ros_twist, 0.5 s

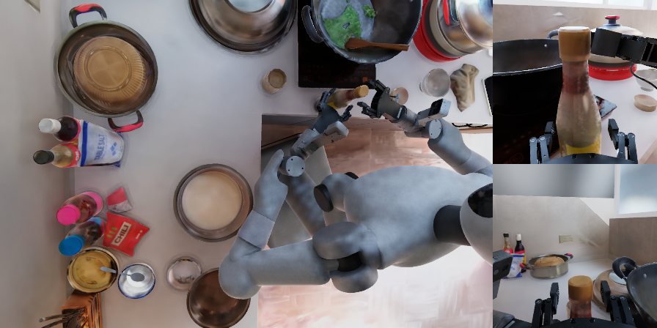R 315 -33 231, 60 76 24, 79 -62 1, 53. L 321 -15 126, 53 -85 -2, -85 -53 1, 70. Camera 331 461 898, -12 -17 -98, -31 -93 20

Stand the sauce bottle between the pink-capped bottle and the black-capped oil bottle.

right_twist: {linear: {x: -0.048, y: -0.168, z: -0.082}, angular: {x: -0.41, y: 0.18, z: 0.50}}
right_gripper: {position: 0.062}
left_twist: {linear: {x: -0.027, y: 0.087, z: 0.045}, angular: {x: 0.12, y: 0.06, z: -0.44}}
left_gripper: {position: 0.069}
